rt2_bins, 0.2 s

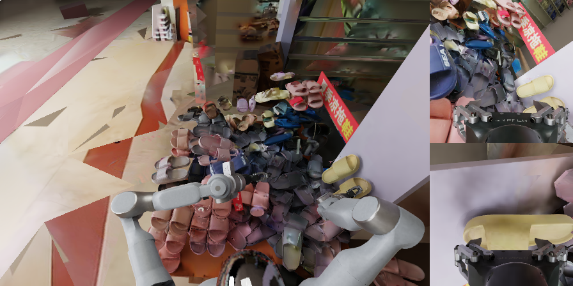R 523 -623 335, 56 -72 -41, -6 47 -88, 102. L 515 -139 460, 56 -68 -47, -29 -69 66, 101. Camera -59 70 1263, 69 2 -72, 5 -100 1

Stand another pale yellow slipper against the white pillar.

0 117 142 136 128 128 128 1 128 128 128 128 128 128 0
